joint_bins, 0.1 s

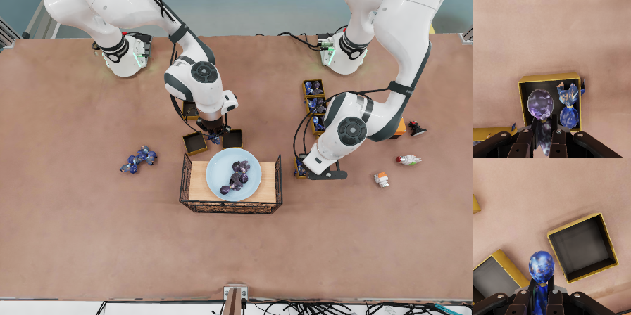R joints 33 26 16 -114 -16 141 -101, 412 -72 81, 4 -1 -100, 32 95 1, 16. L joints -19 25 -5 -116 0 135 -24, 522 300 67, -12 0 -99, 1 -100 0, 18. Camera 825 29 934, -35 -2 -94, 0 100 -2

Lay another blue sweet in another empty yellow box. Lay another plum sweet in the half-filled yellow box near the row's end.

128 131 129 131 126 127 123 0 128 128 128 128 128 128 128 0
